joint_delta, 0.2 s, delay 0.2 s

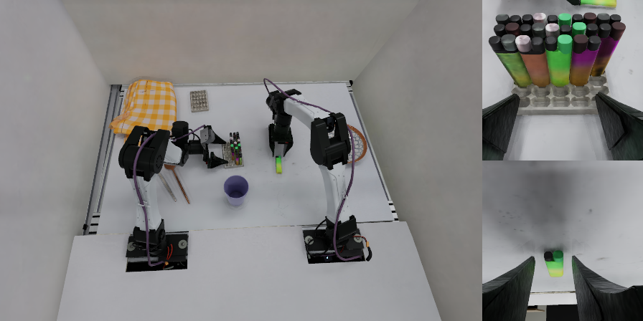R joints 20 134 110 -74 -4 24, 351 -148 20, -18 2 -98, -7 -100 0, 40. L joints -12 122 48 45 71 28, 360 74 27, 9 -98 -16, -100 -9 0, 90. Camera -153 38 917, 47 -3 -88, -4 -100 2

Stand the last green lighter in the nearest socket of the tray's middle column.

R500510501508500503503 L499504497484480506499
